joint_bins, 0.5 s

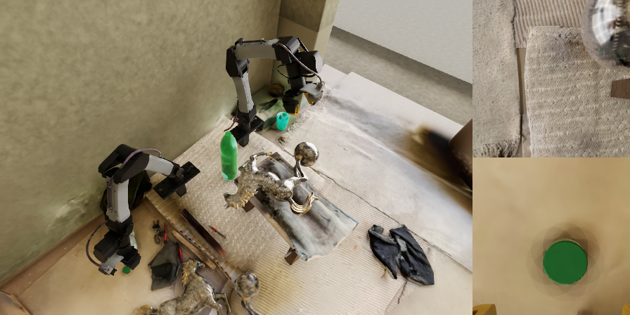R joints -72 120 55 -7 0 0, 120 -589 68, 11 -31 -95, -95 -30 -1, 57. L joints 13 77 97 -83 6 12, 275 268 447, 47 2 -88, 1 -100 -1, 94. Camera 656 -494 1197, -42 42 -80, 71 71 0

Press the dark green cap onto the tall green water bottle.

127 136 129 135 128 125 153 128 128 128 128 128 128 255
